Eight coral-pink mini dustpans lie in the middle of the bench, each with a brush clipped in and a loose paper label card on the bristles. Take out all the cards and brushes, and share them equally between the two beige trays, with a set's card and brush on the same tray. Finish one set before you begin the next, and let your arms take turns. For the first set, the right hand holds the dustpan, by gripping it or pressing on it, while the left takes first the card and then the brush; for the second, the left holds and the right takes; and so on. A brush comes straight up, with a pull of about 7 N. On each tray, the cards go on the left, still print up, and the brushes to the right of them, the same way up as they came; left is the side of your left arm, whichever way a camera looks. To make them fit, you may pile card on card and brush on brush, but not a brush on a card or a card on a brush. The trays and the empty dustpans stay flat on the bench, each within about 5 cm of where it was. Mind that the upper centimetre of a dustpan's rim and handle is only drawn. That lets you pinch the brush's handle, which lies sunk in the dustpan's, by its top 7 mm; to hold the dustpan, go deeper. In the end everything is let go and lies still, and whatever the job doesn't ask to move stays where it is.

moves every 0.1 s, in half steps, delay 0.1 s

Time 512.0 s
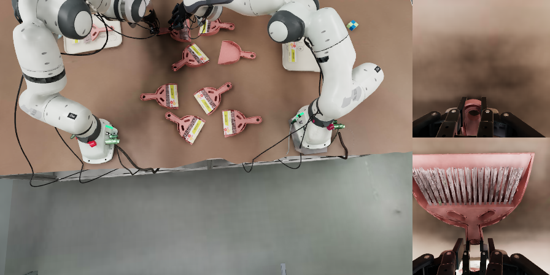C578 R447782459433574492511499401038e573686394 L430794459514599502490500600024e388653375

R481526510
R485524509
R487524509502498500500
R488520507
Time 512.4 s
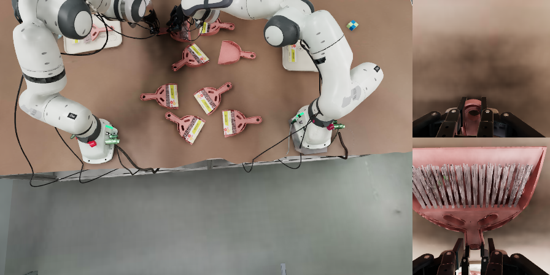C578 R445785459433574492511499401038e571691393 L430794459514599502490500600024e388653375

R490520506
R490520506
R493516504
R495512505
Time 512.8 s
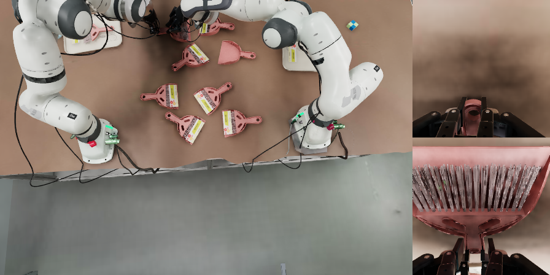C578 R444787460433574492512500401038e570693393 L430794459514599502490500600024e388653375

R497508505
R499506506
R499506506
R499506504
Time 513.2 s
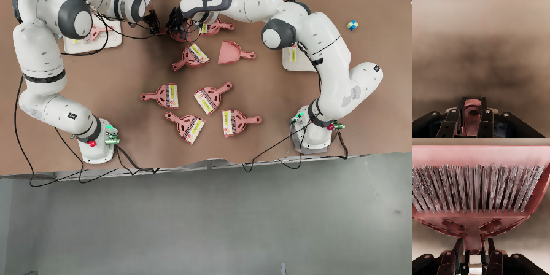C578 R444787460433574492512500401038e570694393 L430794459514599502490500600024e388653375

R499506504
hold
hold
hold
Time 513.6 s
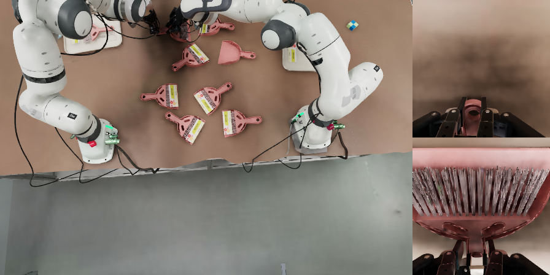C578 R444788460433574492512500401038e570696394 L430794459514599502490500600024e388653375

hold
hold
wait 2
R500498498500500500462
R500498498500500500462
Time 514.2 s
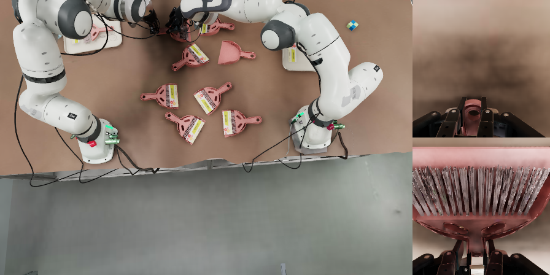C578 R443788461433574492512500401034e570696393 L430794459514599502490500600024e388653375

R500498498500500500466
R500500498500500500476
R500498500500500500483
R500498500500500500483
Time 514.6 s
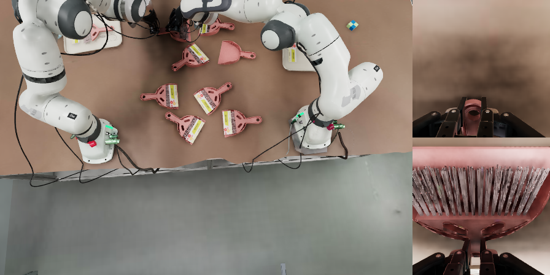C578 R443788460433574492512500401017e570696393 L430794459514599501490500600024e388653375

R500484500500500500483
R500472500
R500456500
R500442498
R515432500
R529426499 L501502494
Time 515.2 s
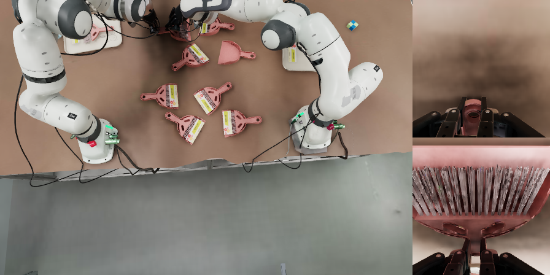C578 R443785461432573493511501401017e570693394 L430794460514599502490500599024e388653375

R561436497 L503502495
R592450497497500495490 L501502496
R610460497498502493490 L499502496
R623466494499502489490 L499502496
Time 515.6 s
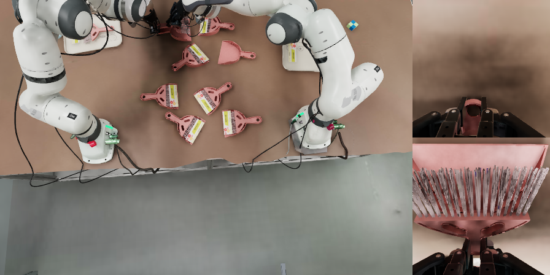C578 R448778462433574492511500401017e573686394 L431794460514599502490500600024e388653375

R624472484501502488490
R620476473502502486490
R621480469502502486490 L498496500500500500520
R623480472504502484490 L498496500500500500520
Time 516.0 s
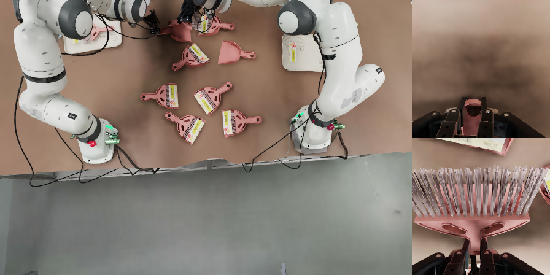C578 R462775463438578492510498401017e580674394 L431794459514599501490500600024e388653375

R624482474503502486490 L498496500500500500520
R626482476505502487490 L498482500500500500511
R626482476505502489490 L498468500
R623482478504504491490 L498456500
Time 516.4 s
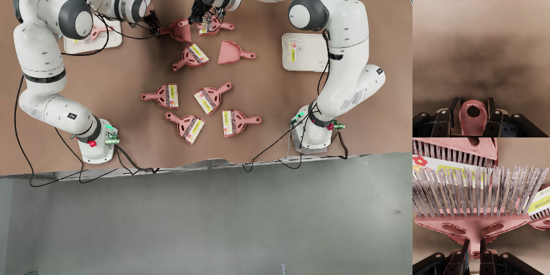C578 R477774461444583493509497400017e586664392 L431794459514599501490500600044e388653375

R623484478506504491490 L508438484500504500500
R621484477506504493490 L514426469502508500500
R619484477506502493490 L520420454501512502500
R618484474505502495490 L530438431503518503507
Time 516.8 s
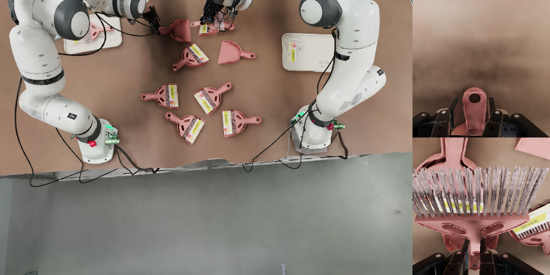C578 R494773460449586494508497400017e593654388 L433786458515599502493499600044e387649371

R618484476505502497490 L536458414503522503507
R618484476507502498490 L539478405503524503505
R618486476506502500490 L541490405505524503500
R616486476506504500490 L539492411510526502500
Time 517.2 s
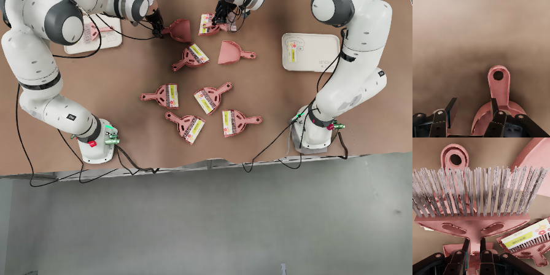C578 R507773458451587494507497400017e598649385 L440781448514599500502500600051e387644364

R614488475506504501490 L540492417512526501500
R612488475506502501490 L540492417512528501500
R612488475508502502490 L542490418513528499500
R608488474508502502490 L541490420511528499500
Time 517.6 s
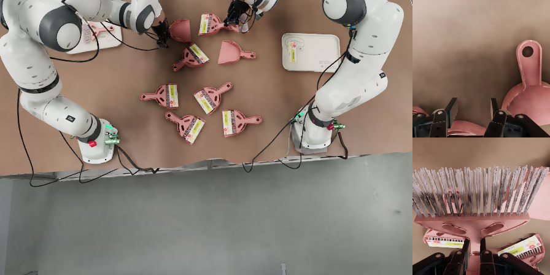C578 R525773456452587495505497400017e605643381 L448782433513599501516497599051e389641358

R608488472505502503490 L541488420511528499500
R607488470505502503490 L541488422512530501500
R605488467505502505490 L542488424513530499500
R606488465505500505490 L545490423513530499500
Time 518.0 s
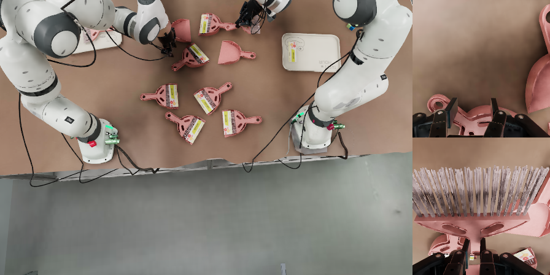C578 R538773455451587497503498400017e609639378 L455782422513599501527495596051e390639354

R604488463505500505490 L545490421511528499500
R604486463505500505490 L545490423511528499500
R603486462502500507490 L545490423511526499500
R603486462502500507490 L547488423513526499500
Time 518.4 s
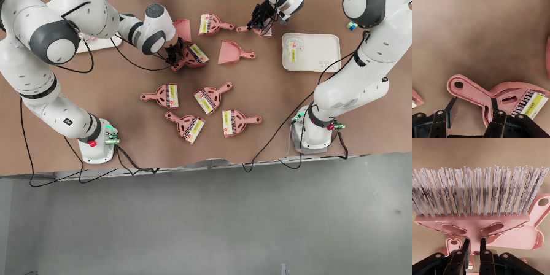C578 R552774452451587498502498400017e614636374 L462782409512599502541493591051e392637350

R602486464504500509490 L547490423513524499500
R602486464504500509490 L549488422511524499500
R600488464504502509490 L549490422511524499500
R600488464504502507490 L550488424509524498500
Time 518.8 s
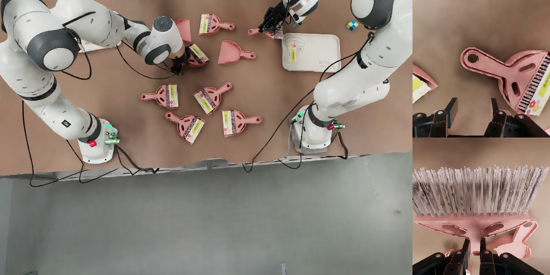C578 R569774448449586498501498400017e619633370 L471782395511599504554491584051e394636345

R598488465504502507490 L550490424509524498500
R596488465506500510490 L551490422509524496500
R596486465506500510490 L551490422509524496500
R596488465506502510490 L551490422509524496500
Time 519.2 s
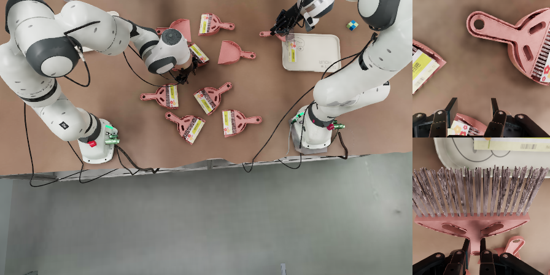C578 R582775445447585498500498400017e623632367 L477782384511599505563489577051e396636342

R593488466506502510490 L553492423509524498500
R593488466506502510490 L555492423509524498500
R593490466506500510490 L557492424509524498500
R594490464506500508490 L561494425509524498500
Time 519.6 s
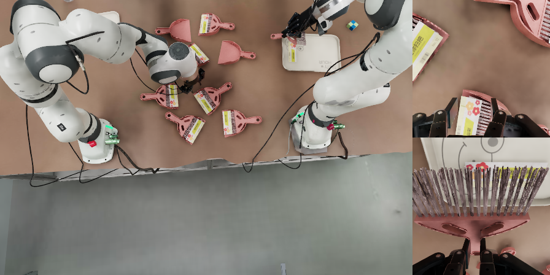C578 R596775442444583499498498400017e627631365 L484781372511599506573488567051e398636339

R596492465506498508490 L559498430507522498500
R596492465504498507490 L558502436507520498500
R596492465504498507490 L543506461504514499500
R594494464504498507490 L531508483502508499500
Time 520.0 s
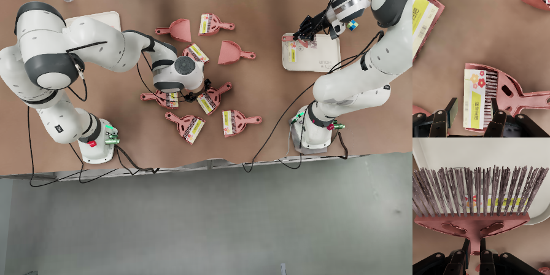C578 R610776438442581500496498400017e631630364 L491781360512599508580485558051e400636336

R594494464506498508490 L521508499
R591496466506498508490 L517506506
R593500466504498507490 L516504508
R593504468504498507490 L516504508
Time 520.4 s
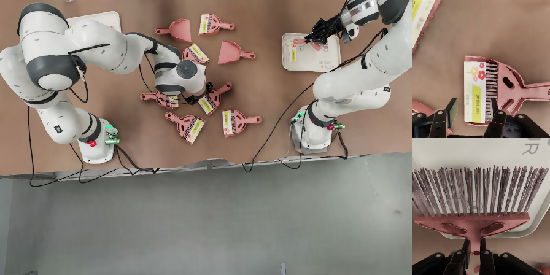C578 R624775434439579501495498400017e635630363 L492781358512599509581485556051e401637335

R585524474504498507490 L513504507
R577542481505498505490 L509504504
R552564489503498505490 L505502503
R530580495503496503490
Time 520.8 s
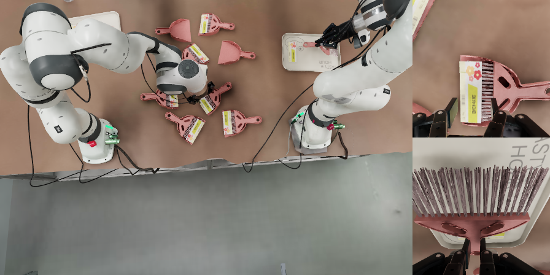C578 R637778430438578503494499400017e639632365 L494781359513599509582485556051e402637336

R512568503503496503490
R505554512505498503490
R506534516506500501490
R506520518508500500490
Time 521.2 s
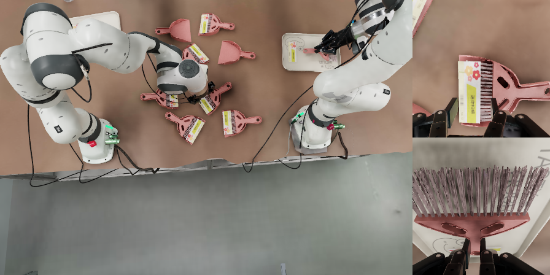C578 R639787427436577500496496400017e641635373 L494782359513599509582484556051e403638336

R506510518509500498531
R504504517509500498531
R502492515508502500530
R501480513508502500520
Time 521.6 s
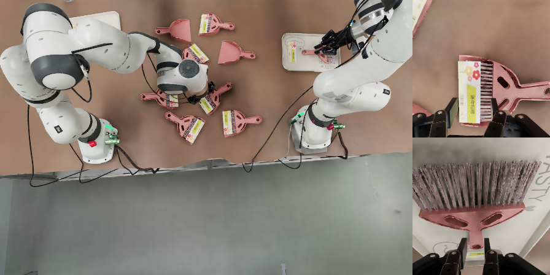C578 R639788428436577500496496400038e642636374 L494782359513599509582484556051e403638336

R501452511508502500510
R500430508506502500500
R499416504
R499428496
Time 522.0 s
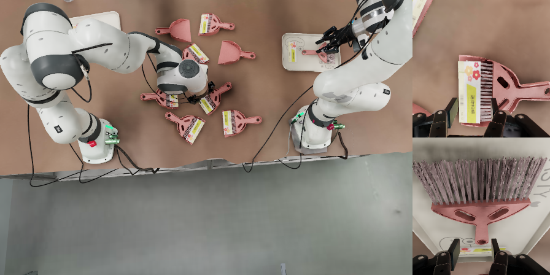C578 R640784431437577502496499400048e641635372 L494782359513599509582484556051e403638336

R497434487
R497444481
R497450479
R497454479
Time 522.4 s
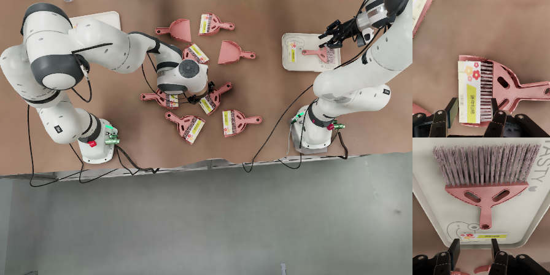C578 R640776432437577503495500400048e640632366 L494782359513599509582484556051e403638336

R499460481
R499464481
R499468481
R499470481
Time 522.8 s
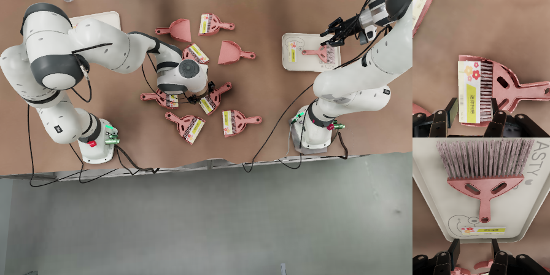C578 R640772432437577503495500400048e639630362 L494782359513599509582484556051e403638336

R499468481
R498472483
R498476483 L497502497
R498482483
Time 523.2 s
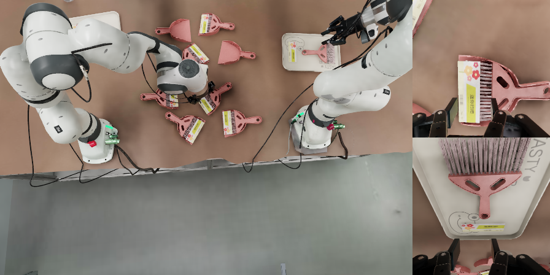C578 R640769432437577503495500400048e638630360 L494781359513599509582484556051e402638336

R499486481
R499488481
R499488481
R500490485
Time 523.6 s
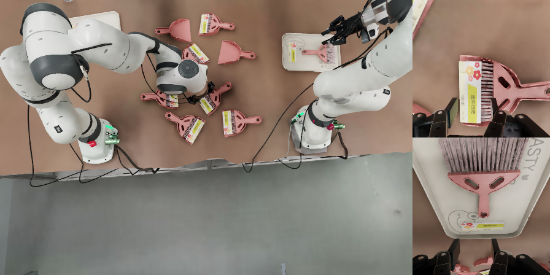C578 R639768431437577503495500400048e638629359 L494782359513599509582484556051e402637336

R501490490
R499494496
hold
hold
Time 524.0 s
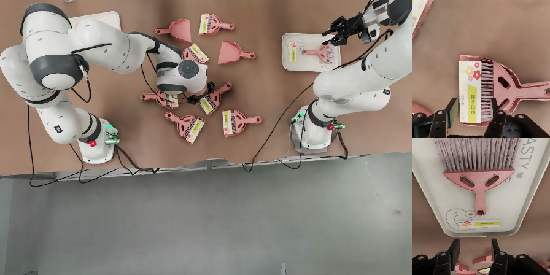C578 R639767430436577503495500400048e638629356 L494782359513599509581484556051e402637336

hold
R501504502
R501504502
R501504502
R501504502
R501504502
R501504502
R501504502
R493506502498498500500e500502506
R474512504495494495500e493502511
R443520506490486489500e484502514
R404528511484480481500e472502520
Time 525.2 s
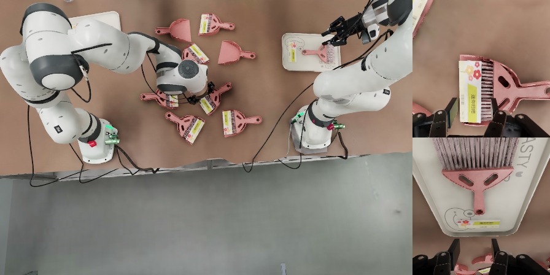C578 R638767429437577501496498400048e637629356 L494782359513599509582484556051e402637336

R369538512483472471500e461502523
R341546509483468463500e448502524
R316550500486464457500e439502521
R297550485493462453500e432502514
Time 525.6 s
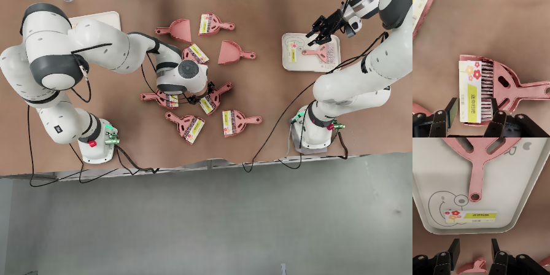C578 R615772430450584482512486402048e630629359 L494782359513599509582484556051e402637336

R283546467502462453500e426502506
R272542448511462455500e425502495
R265534425518462461500e425502485
R265528403524462469500e430502476
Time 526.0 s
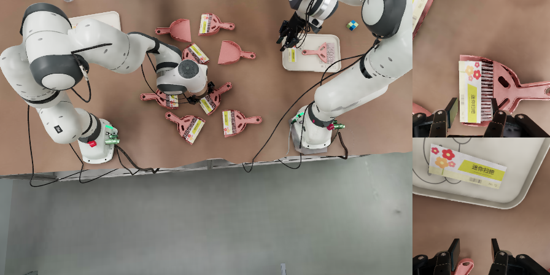C578 R580777422475593474529482406048e619629359 L494782359513599509581484556051e402637336

R274520382529462476500e436502469
R289514365530466487500e443502465
R312510357530468495500e450502462
R339506356527472501500e460502463
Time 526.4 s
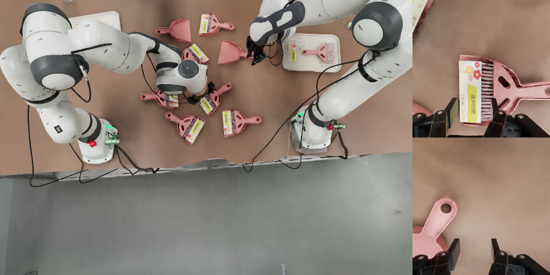C578 R548779405489598481544488411048e611630355 L494782359513599509582484556051e402637336

R373504366522476504500e469502467
R404502391517482506500e478502474
R440502429513488507500e486502482
R469502467509494506500e492500492
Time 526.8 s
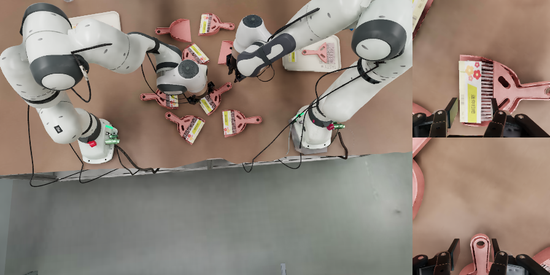C578 R528779383491599489555496417048e606630350 L494782359513599509582484556051e402637336

R488504491505498503500
R495504503
R495504503
R495504503
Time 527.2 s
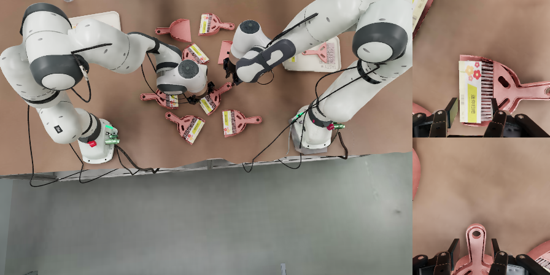C578 R526779380490599490557497418048e605630349 L494782359513599509582484556051e402637336

R495504503
R498504501
hold
hold
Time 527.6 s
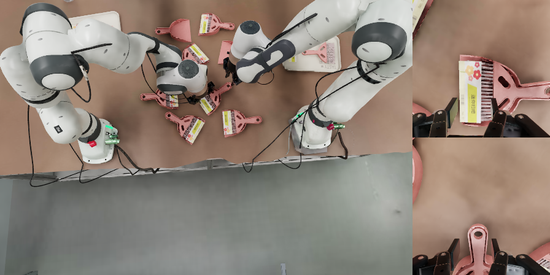C578 R526779381489599491557499418048e605630349 L494782359513599509582484556051e402637336

hold
R497498497
R497498497
hold
